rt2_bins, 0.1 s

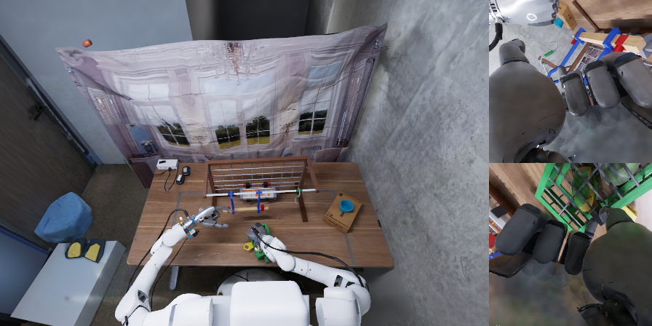R 393 17 89, 7 -21 -97, -92 -38 1, 8, tips -44 -158 227, -45 -173 229, -17 -147 130, 6 -146 128, 25 -145 122. L 433 148 267, -20 -84 -50, 97 -23 0, 62, tips -87 131 220, -87 204 220, -37 148 124, -17 150 124, 3 154 118. Camera -89 39 1346, 63 2 -77, 0 -100 -3

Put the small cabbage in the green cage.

0 128 129 127 126 128 127 255 128 128 128 128 128 128 128 128 128 128 128 128 128 128 128 128 128 128 128 128 128 80 128 128 128 128 128 128 128 128 128 128 128 128 128 128 128
